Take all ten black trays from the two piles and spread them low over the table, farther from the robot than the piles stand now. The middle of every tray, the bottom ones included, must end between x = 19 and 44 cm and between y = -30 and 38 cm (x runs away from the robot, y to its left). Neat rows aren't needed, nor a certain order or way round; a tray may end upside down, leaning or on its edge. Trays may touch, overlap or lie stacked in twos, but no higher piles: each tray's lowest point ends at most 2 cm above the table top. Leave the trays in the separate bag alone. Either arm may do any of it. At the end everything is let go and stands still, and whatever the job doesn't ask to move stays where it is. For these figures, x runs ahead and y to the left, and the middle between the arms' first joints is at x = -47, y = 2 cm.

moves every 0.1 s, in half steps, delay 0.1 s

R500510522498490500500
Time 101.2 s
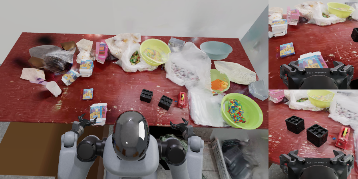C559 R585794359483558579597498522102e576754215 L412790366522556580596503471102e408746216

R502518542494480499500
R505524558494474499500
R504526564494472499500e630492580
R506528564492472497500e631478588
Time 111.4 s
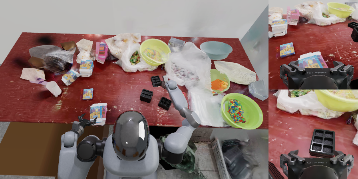C559 R558821466473575561592501539102e600753334 L412790366522556580596503471102e408746216

R477470448502466500500e553452485
R479474446502464500500e549448487
R483478445502464498500
R481482444502464498500
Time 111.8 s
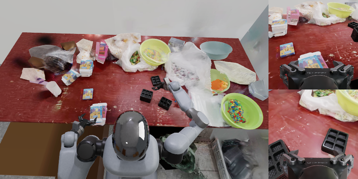C559 R552816453457574551577501564102e610745330 L412790366522556580596503471102e408746216

R479486444502464498500
R479490444502464498500
R479492446500466500500
R489494467500478500500
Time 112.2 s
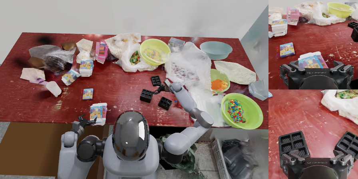C559 R546814441445574538558501582102e614740329 L412790366522556580596503471102e408746216

R494496474502482498500
R491498471502480498500
R491498471502482500500
R494498478502486500500
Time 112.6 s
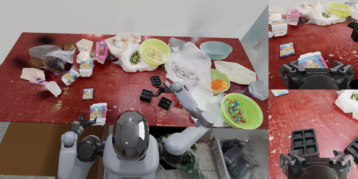C559 R544814435441574532548500588102e615738328 L412790366522556580596503471102e408746216

R496500482500488500500
R495498486500490500500
R497498492502492500500
R497498492502492500500
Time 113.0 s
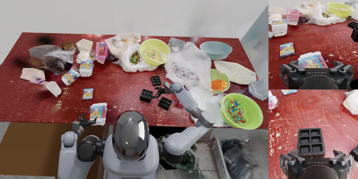C559 R542815431438574527541500591102e616738328 L412790366522556580596503471102e408746216

R497498490500492498500
R497498492500492498500
R495496492502492500500
hold
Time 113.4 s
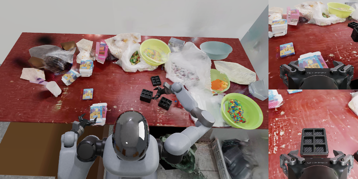C559 R541815429437574523535500594102e616737329 L412790366522556580596503471102e408746216

hold
R504498502
R504498502
hold
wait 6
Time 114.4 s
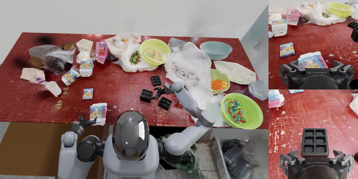C559 R541815429437574523534500594102e615738329 L412790366522556580596503471102e408746216

R488512501
R476526502
R460540506
R455548508
R463540510
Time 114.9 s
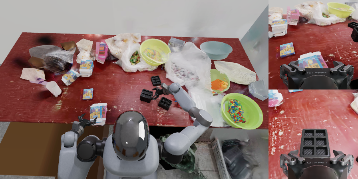C559 R536819430437574524534499594102e613740331 L412790366522556580596503471102e408746216

R470532505
R484520503
R488514501
R494508501498502500481
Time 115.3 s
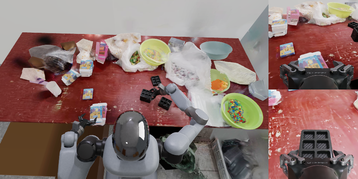C559 R532824432437574523534499594102e609742334 L412790366522556580596503471102e408746216

R496504498498500500481
R496490498500500500485
R494476501500500500490
R493456513500500502490
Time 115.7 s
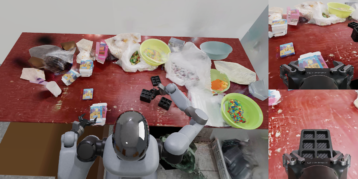C559 R532823432438575523534500594093e609742335 L412790366522556580596503471102e408746216

R492442525500500502490
R494460521
R493482511e496506500
R496500498e496510496
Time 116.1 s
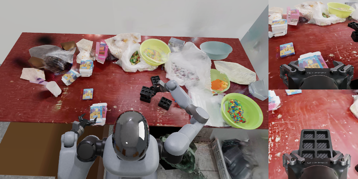C559 R531816435438575523534499594093e609740336 L412790366522556580596503471102e408746216

R494500499
R496500498
R496500498
R496500498
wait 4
R496494522500510500490
R494490543500520500490
